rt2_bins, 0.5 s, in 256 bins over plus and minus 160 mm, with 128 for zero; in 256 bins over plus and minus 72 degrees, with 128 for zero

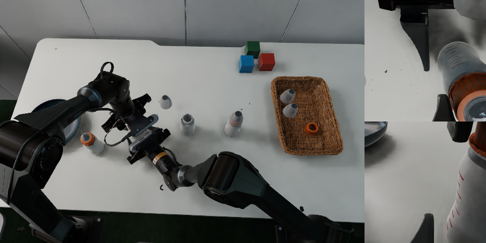R 320 184 27, 72 64 -28, 66 -75 -1, 73. L 327 191 108, 2 -1 -100, -66 75 -2, 49. Camera -4 1 858, 41 4 -91, 4 -100 -2

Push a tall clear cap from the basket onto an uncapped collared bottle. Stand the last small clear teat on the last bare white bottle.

0 120 122 132 128 128 128 63 128 137 154 129 127 139 103
